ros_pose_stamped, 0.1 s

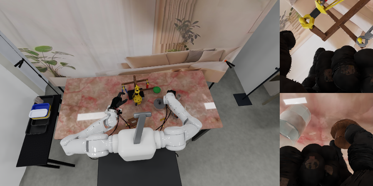R 535 -366 60, 17 22 -96, -76 65 2, 25, tips 13 -126 198, 8 -166 197, 8 -122 130, 21 -120 123, 32 -118 111. L 428 73 307, 34 -94 5, 94 34 0, 48, tips -18 113 192, -15 175 195, -1 122 125, 9 123 120, 18 125 101. Camera -197 -17 1426, 50 -3 -86, -9 -100 -2
right_pose: {position: {x: 0.5351, y: -0.3656, z: 0.0601}, orientation: {x: -0.412, y: 0.900, z: 0.066, w: 0.126}}
right_gripper: {position: 0.0248}
right_thumb: {thumb_x: 0.0129, thumb_y: -0.1258, thumb_z: 0.1983}
right_index: {index_x: 0.0079, index_y: -0.1664, index_z: 0.1973}
right_middle: {middle_x: 0.0084, middle_y: -0.1217, middle_z: 0.1295}
right_ring: {ring_x: 0.0213, ring_y: -0.1203, ring_z: 0.1232}
right_little: {little_x: 0.0315, little_y: -0.1178, little_z: 0.1112}
left_pose: {position: {x: 0.4276, y: 0.0734, z: 0.3070}, orientation: {x: 0.398, y: 0.564, z: -0.417, w: 0.592}}
left_gripper: {position: 0.0478}
left_thumb: {thumb_x: -0.0177, thumb_y: 0.1129, thumb_z: 0.1918}
left_index: {index_x: -0.0150, index_y: 0.1751, index_z: 0.1948}
left_middle: {middle_x: -0.0008, middle_y: 0.1217, middle_z: 0.1254}
left_ring: {ring_x: 0.0088, ring_y: 0.1229, ring_z: 0.1198}
left_little: {little_x: 0.0178, little_y: 0.1248, little_z: 0.1005}

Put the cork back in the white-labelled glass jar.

right_pose: {position: {x: 0.5344, y: -0.3802, z: 0.0935}, orientation: {x: -0.415, y: 0.898, z: 0.069, w: 0.129}}
right_gripper: {position: 0.0104}
right_index: {index_x: 0.0078, index_y: -0.1667, index_z: 0.1974}
right_middle: {middle_x: 0.0082, middle_y: -0.1217, middle_z: 0.1294}
left_pose: {position: {x: 0.4275, y: 0.0735, z: 0.3067}, orientation: {x: 0.398, y: 0.564, z: -0.416, w: 0.592}}
left_gripper: {position: 0.0500}
left_thumb: {thumb_x: -0.0170, thumb_y: 0.1126, thumb_z: 0.1919}
left_index: {index_x: -0.0145, index_y: 0.1744, index_z: 0.1946}
